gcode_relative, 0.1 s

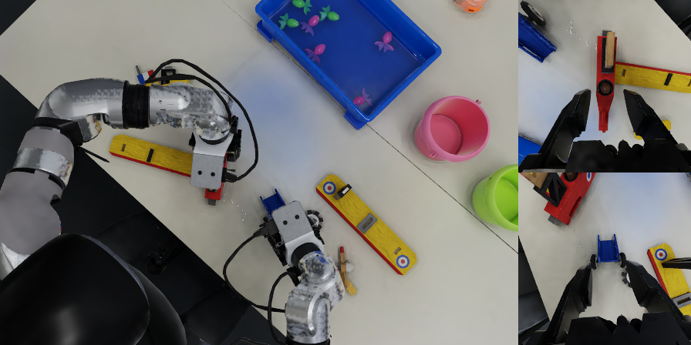R 237 -92 64, 20 56 -80, 93 -37 -2, 49. L 249 77 71, -20 -12 -97, -54 84 0, 45. Camera 192 -68 905, 10 8 -99, 65 -76 0

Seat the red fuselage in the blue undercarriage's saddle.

T1 G91 G1 X0.0 Y0.0 Z0.0 A0.0 B0.0 C0.0 S48.7
T2 G91 G1 X0.2 Y0.5 Z0.2 A0.0 B-0.2 C-0.1 S43.9
